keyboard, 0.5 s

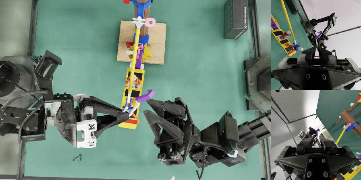R 21 444 39, -61 -60 51, 18 53 83, 24. L -39 429 28, 93 35 10, 35 -84 -42, 4. Camera 795, -3 98 17, 100 3 0

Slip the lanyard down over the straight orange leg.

R> a5 r3 w4 L> x1
